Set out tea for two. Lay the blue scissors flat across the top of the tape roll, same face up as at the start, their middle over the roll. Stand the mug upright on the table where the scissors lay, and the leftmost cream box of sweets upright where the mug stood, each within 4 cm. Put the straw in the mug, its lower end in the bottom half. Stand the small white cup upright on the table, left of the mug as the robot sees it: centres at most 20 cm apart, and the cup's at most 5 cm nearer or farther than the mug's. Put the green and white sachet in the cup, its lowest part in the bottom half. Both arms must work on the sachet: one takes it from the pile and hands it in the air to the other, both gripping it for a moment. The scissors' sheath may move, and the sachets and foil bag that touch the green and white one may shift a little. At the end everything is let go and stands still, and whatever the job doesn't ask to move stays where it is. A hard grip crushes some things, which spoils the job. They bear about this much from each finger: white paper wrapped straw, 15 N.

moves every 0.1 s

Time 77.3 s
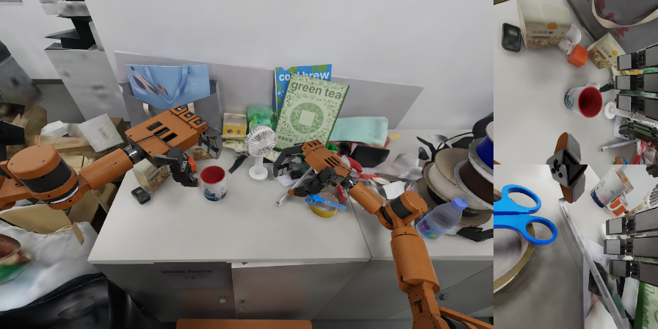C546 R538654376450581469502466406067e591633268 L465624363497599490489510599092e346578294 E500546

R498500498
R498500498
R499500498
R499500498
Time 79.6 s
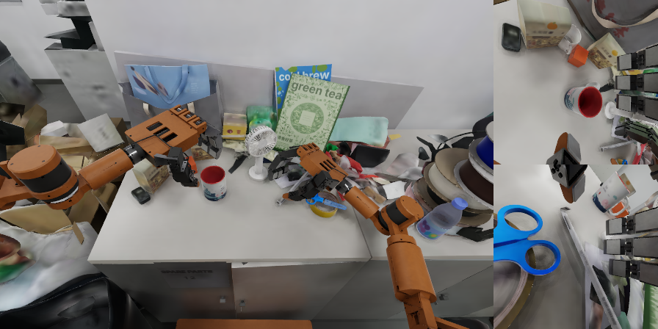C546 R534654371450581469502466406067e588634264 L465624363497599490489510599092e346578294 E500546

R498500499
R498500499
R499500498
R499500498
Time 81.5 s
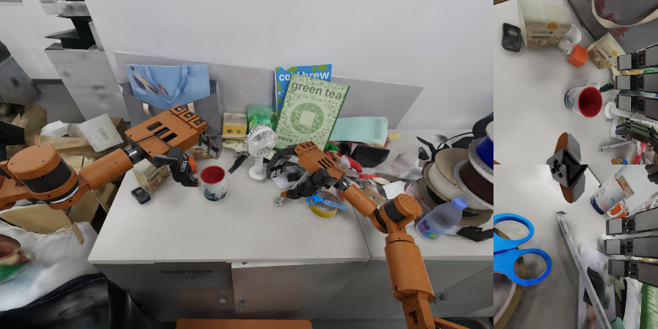C546 R532652372450581468503465406067e587634264 L465624363497599490489510599092e346578294 E500546

R500498504
R501499504
R501500504
R501500504
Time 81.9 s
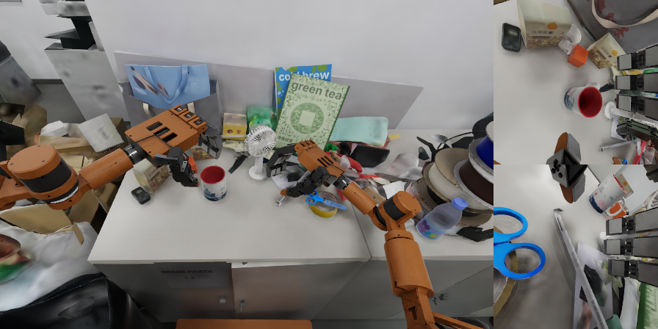C546 R532652374450581468503465406067e587633266 L465624363497599490489510599092e346578294 E500546

R501500504
R501500504
R500500503
R500500503
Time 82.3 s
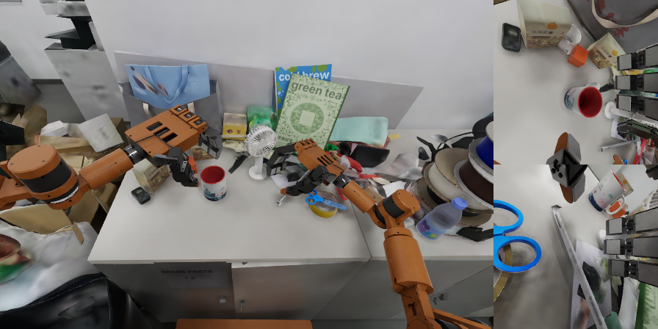C546 R532653375450581468503465406067e587633267 L465624363497599490489510599092e346578294 E500546

R500500502
R501500502
R501501501
R500501501
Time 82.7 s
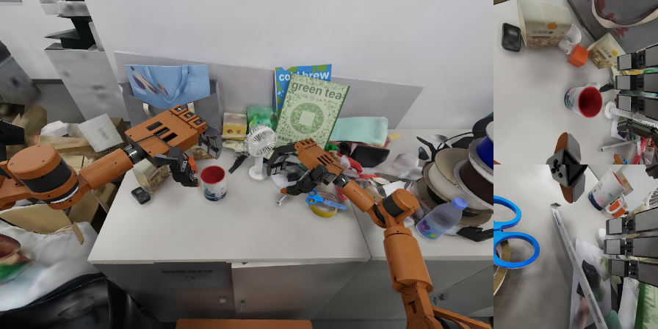C546 R532653376450581468503465406067e588632268 L465624363497599490489510599092e346578294 E500546

R500502502
R500502502
hold
R500501500
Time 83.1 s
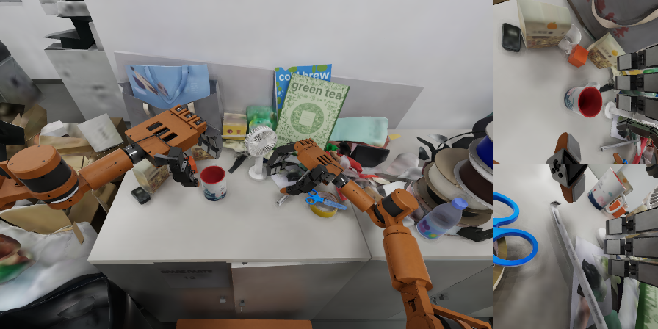C546 R532654376450581468503465406067e588632269 L465624363497599490489510599092e346578294 E500546

R500502500
R500502500
R500502500
hold
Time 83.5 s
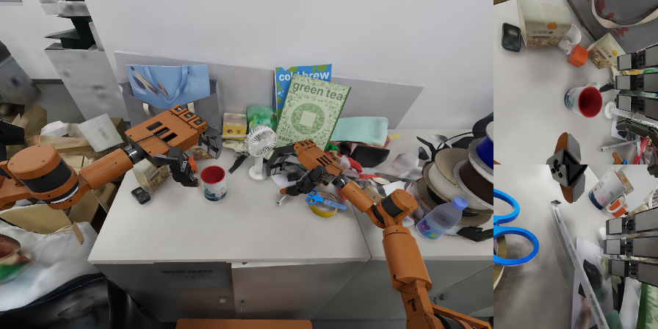C546 R532654376450581469503465406067e588632269 L465624363497599490489510599092e346578294 E500546

hold
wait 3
R499499499
R498498498
R498499498
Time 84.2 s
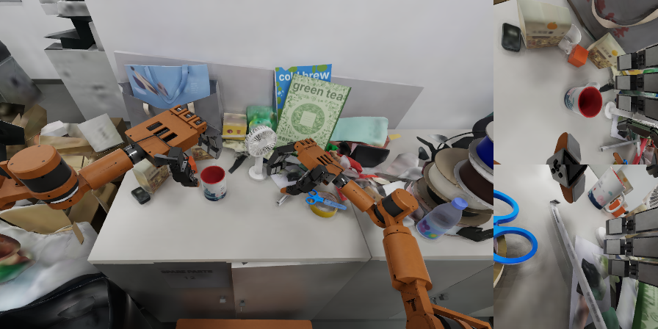C546 R533654377450581469503466406067e588632269 L465624363497599490489510599092e346578294 E500546

R498500498
R498500498
R498500498
R498499498
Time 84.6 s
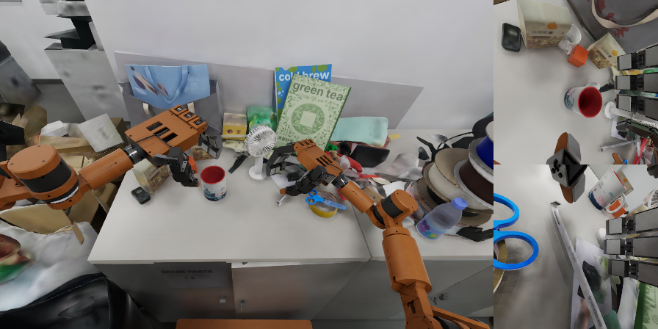C546 R532654376450581469502466406067e587632268 L465624363497599490489510599092e346578294 E500546

R499500498
R499500498
R498500498
R498500498
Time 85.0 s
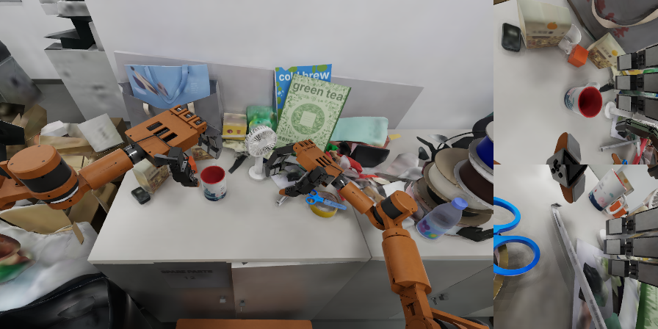C546 R531654375450581469502466406067e587633267 L465624363497599490489510599092e346578294 E500546

R498500498
R498500498
R499500498
hold
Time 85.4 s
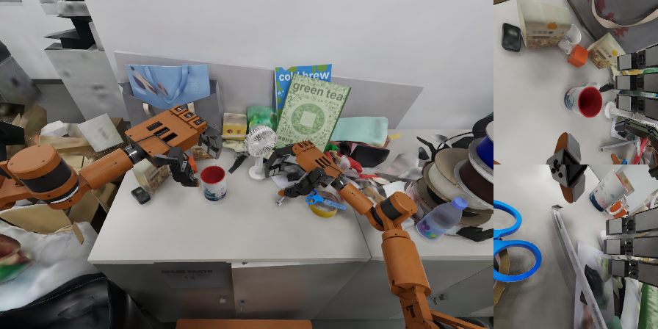C546 R531654374450581469502466406067e586633266 L465624363497599490489510599092e346578294 E500546

hold
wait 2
R498499498
R497500496
R498500497
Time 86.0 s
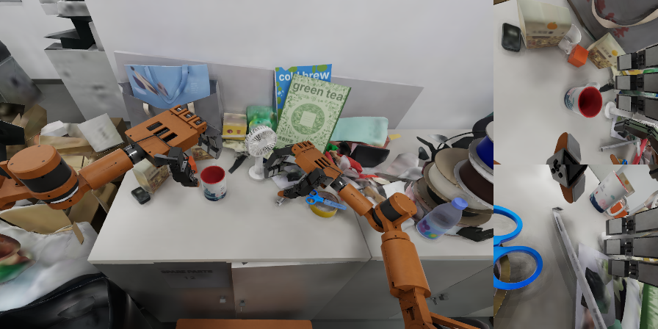C546 R530654373450581469503466406067e586633265 L465624363497599490489510599092e346578294 E500546

R498500497
R497500497
R497500497
R498500497
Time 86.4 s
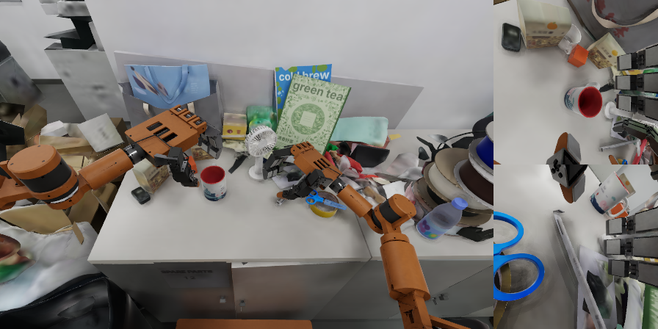C546 R529654372450581469502466406067e585633264 L465624363497599490489510599092e346578294 E500546

R498500497
R498500497
R498500497
R499500498
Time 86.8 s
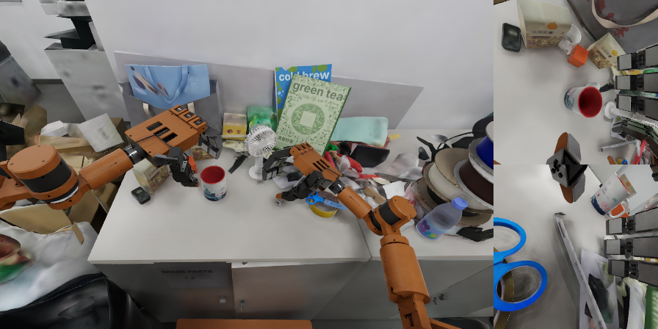C546 R528654371450581469502466406067e585634263 L465624363497599490489510599092e346578294 E500546

R499500498e505503496
R498500498e505503495
R499500498
R499499498
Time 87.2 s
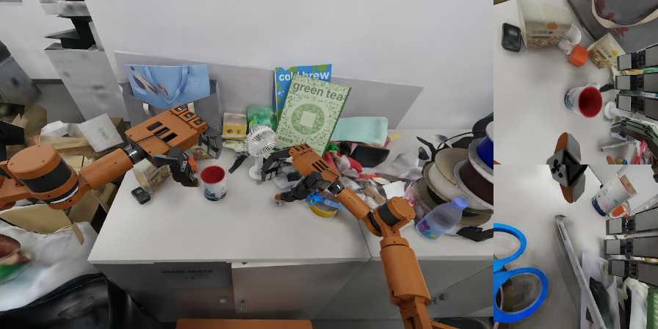C546 R528654370450581469503466406067e586635262 L465624363497599490489510599092e346578294 E500546

R499500498
R499500498
R499500498
R499500498
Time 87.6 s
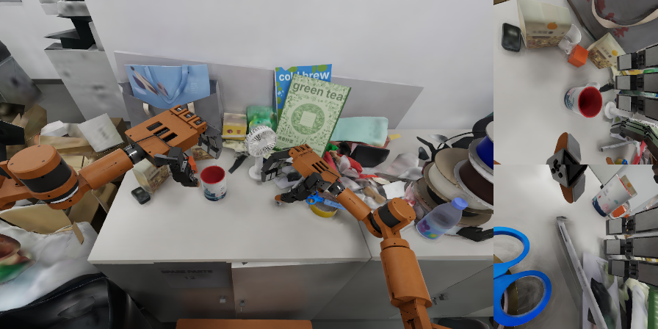C546 R528654369450581469502466406067e586635261 L465624363497599490489510599092e346578294 E500546

R499500498
R499499498
R498500498
hold
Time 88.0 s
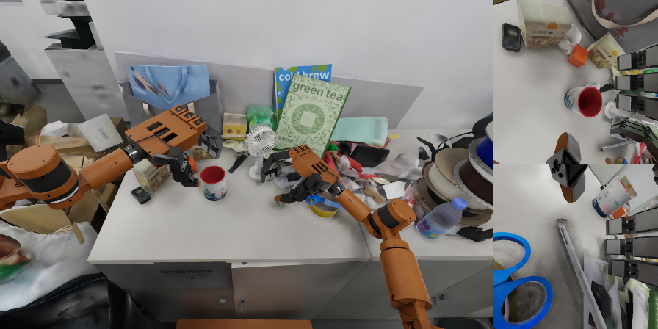C546 R527654369450581469503466406067e585635260 L465624363497599490489510599092e346578294 E500546

hold
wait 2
R502497502
R502494504
R505496508
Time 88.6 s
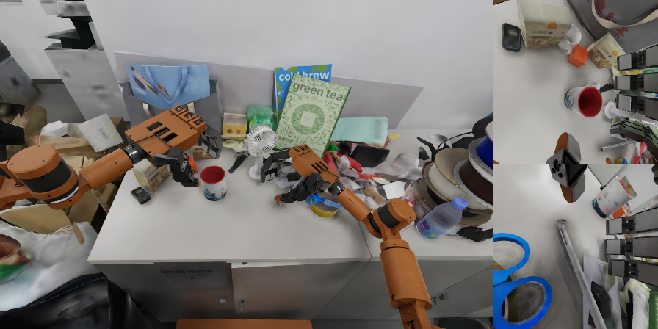C546 R527654369450581468503465406067e585635260 L465624363497599490489510599092e346578294 E500546

R508499511
R507499509
R507499509
R507501510
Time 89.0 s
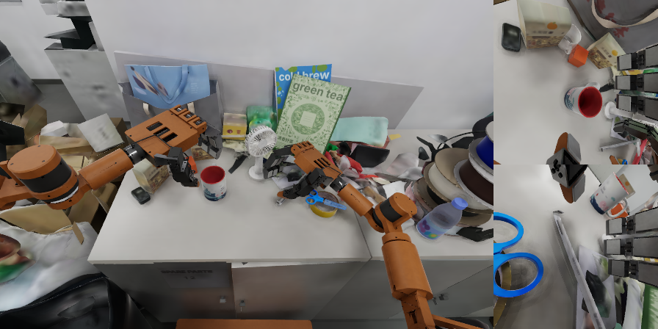C546 R530653373450581468503465406067e587634265 L465624363497599490489510599092e346578294 E500546

R505502507
R502503503
R500503500
R500502499
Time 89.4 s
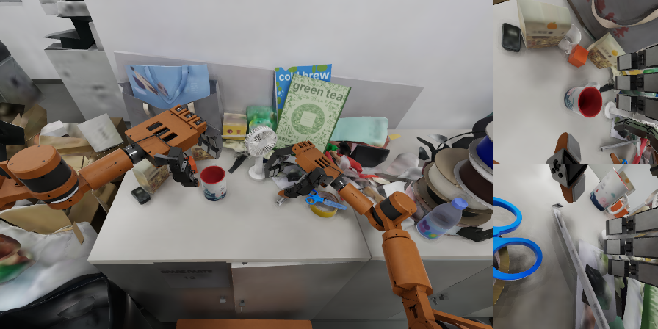C546 R531655374450581469503465406067e588633266 L465624363497599490489510599092e346578294 E500546

R498501497
R497501495
R497501495
R497501494
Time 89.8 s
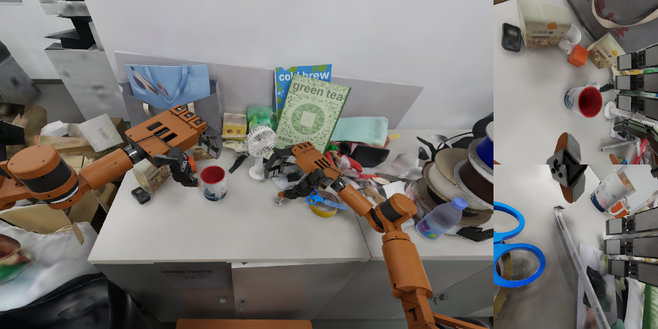C546 R530655373450581469503466406067e588634265 L465624363497599490489510599092e346578294 E500546

R497500494
R496500494
R495500493
R496500493
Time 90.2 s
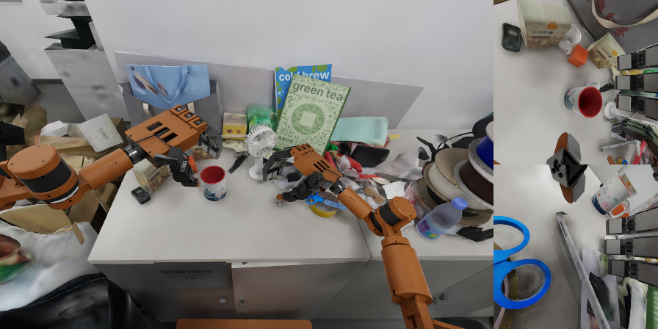C546 R529654370450581469502466406067e586634262 L465624363497599490489510599092e346578294 E500546

R498500496
R498500496
R497500495
R497500496
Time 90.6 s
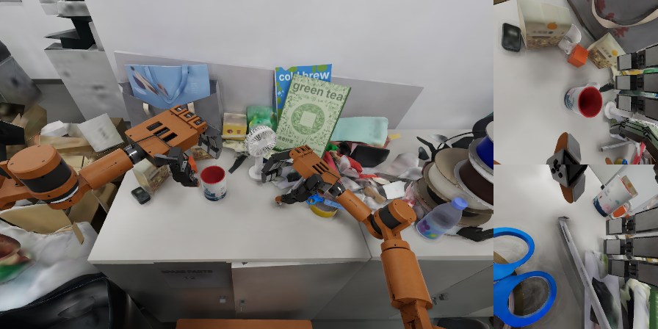C546 R528654369450581469502466406067e586635260 L465624363497599490489510599092e346578294 E500546

R497500496
R497500496
R498501496e504503494
R498500497e505503494
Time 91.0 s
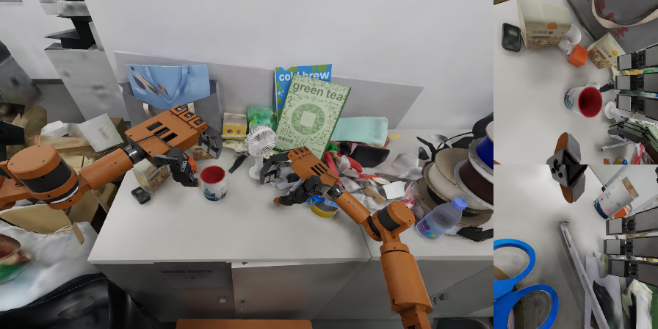C546 R526654367450581469503466406067e586636258 L465624363497599490489510599092e346578294 E500546

R499500497
R499500497
R498500497
R498500497
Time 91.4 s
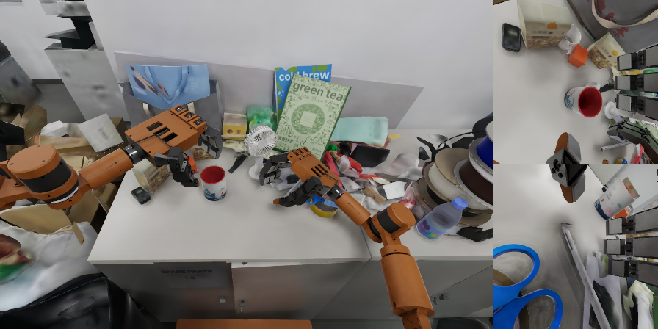C546 R526655366450581469502466406067e586636257 L465624363497599490489510599092e346578294 E500546

R499500498
R499500498
hold
R499500498
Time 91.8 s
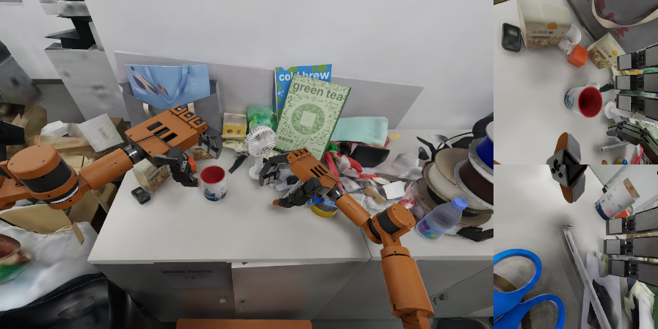C546 R526655365450581469502466406067e586636256 L465624363497599490489510599092e346578294 E500546

R499500498
R498500498
R498500498
R499500498
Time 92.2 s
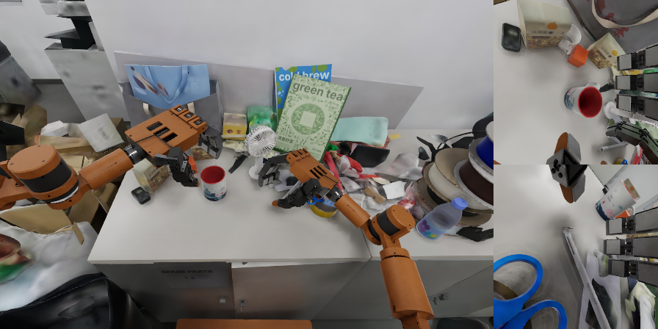C546 R525655365450581469502466406067e585636256 L465624363497599490489510599092e346578294 E500546

R499500498
R499500498
R499500498e505502496
Re505502497
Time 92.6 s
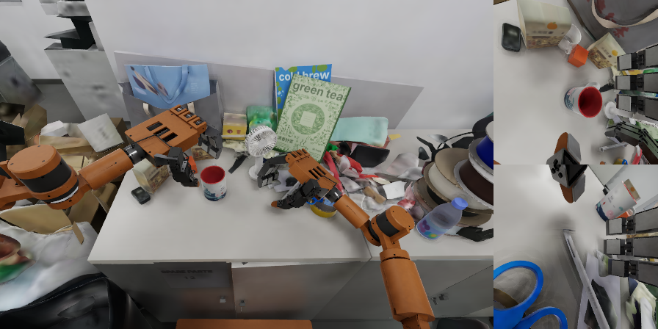C546 R524654364450581469502466406067e586637255 L465624363497599490489510599092e346578294 E500546

hold
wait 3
R499499500
R498498500
R498498499
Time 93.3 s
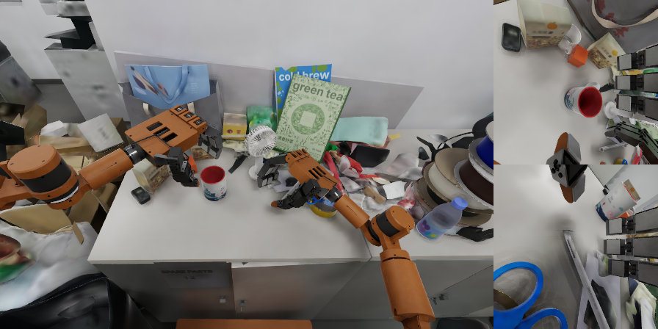C546 R524654364450581469502466406067e586637255 L465624363497599490489510599092e346578294 E500546

R498499498
R498500497
R498500498
R498500498
